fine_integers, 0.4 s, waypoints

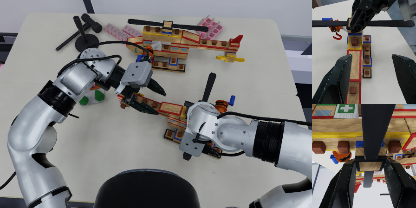R 273 -118 191, 45 -17 -88, 35 94 -1, 31. L 281 -8 234, -30 -81 -50, -94 34 0, 49. Camera 63 -5 700, 42 1 -91, 1 -100 0
27275,-11774,19107,4639,26091,-1249,3121,28072,-800,23363,12538,-17861,7196,4878

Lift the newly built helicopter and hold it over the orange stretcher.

27454,-11781,19241,4762,25899,-1185,4914,28031,-820,23360,12586,-17842,7226,4906
